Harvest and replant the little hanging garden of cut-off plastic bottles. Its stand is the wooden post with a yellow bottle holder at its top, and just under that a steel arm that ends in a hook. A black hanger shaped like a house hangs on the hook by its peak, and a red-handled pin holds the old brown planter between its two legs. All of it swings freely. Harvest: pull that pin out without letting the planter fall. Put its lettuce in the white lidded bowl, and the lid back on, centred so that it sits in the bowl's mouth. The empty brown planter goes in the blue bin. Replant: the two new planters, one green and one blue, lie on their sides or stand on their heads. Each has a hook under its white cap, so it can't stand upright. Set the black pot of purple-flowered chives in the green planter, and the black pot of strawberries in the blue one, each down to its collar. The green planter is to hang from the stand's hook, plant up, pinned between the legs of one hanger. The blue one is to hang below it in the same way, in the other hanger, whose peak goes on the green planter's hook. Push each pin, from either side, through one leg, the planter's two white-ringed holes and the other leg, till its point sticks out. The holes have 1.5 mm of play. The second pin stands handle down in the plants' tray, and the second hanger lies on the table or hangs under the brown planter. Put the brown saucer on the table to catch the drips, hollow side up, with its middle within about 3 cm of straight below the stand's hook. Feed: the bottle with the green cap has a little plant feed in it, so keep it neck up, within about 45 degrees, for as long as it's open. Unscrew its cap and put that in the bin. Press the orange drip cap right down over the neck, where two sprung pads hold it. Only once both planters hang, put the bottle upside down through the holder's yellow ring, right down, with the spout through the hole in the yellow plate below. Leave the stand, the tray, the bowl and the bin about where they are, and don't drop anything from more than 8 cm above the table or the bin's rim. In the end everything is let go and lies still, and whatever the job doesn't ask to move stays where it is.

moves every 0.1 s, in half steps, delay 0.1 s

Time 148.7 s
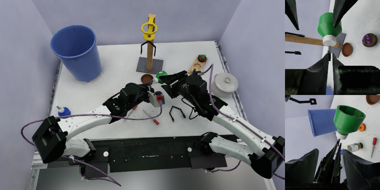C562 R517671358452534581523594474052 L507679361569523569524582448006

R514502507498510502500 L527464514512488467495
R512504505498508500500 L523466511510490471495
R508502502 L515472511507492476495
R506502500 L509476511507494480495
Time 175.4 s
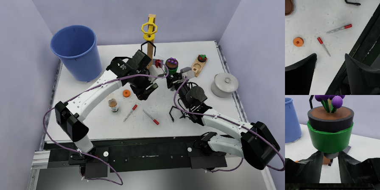C562 R528677376459484589591503542031 L498683349544588519549495413059

R515492523502512494490 L476570531491472518491
R511500517500508494490 L472580528489470521493
R509498517500506494490 L468592528487468525491
R507496514502506496490 L466592528489468525492
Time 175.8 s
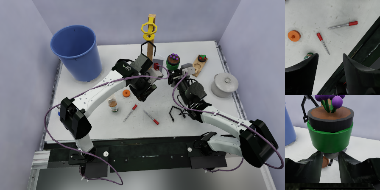C562 R530675379463484591592502538031 L495693350534593517557494418049

R507494514502504496490 L468584528491468523494
R507492514 L466586526489468523500
R505490510 L468584526489468523500
R502492504 L467582524491470523500
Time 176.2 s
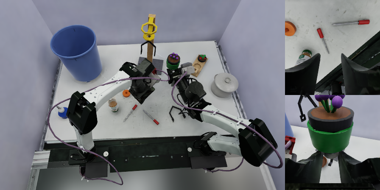C562 R531675381464485592593501536031 L492706352521597512567495426042

L471560520493476518500
L473550516495478516500
L477540519497480514500
L477540517497482514500
